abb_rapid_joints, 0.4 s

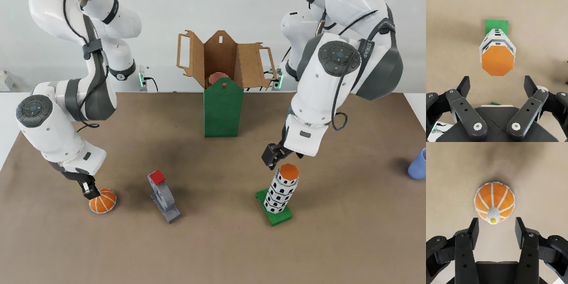R joints -7 23 11 -94 -4 116 -111, 663 -358 116, -1 1 -100, 89 46 -1, 51. L joints -6 29 -24 -67 9 94 -48, 655 178 241, -3 -3 -100, 39 -92 2, 86. Camera 1045 -31 878, -58 3 -81, 2 100 2
T_ROB_R: MoveAbsJ [-6.8,23.3,11.2,-93.8,-3.7,116.0,-111.0], vmax, fine, tool0;
T_ROB_R: g_MoveTo 50.5;
T_ROB_L: MoveAbsJ [-5.9,29.3,-24.3,-67.1,9.3,93.7,-48.0], vmax, fine, tool0;
T_ROB_L: g_MoveTo 86.4;

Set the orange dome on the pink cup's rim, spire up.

T_ROB_R: g_MoveTo 49.8;
T_ROB_L: MoveAbsJ [-7.2,34.2,-23.3,-61.3,12.3,93.3,-45.4], vmax, fine, tool0;
T_ROB_L: g_MoveTo 86.7;
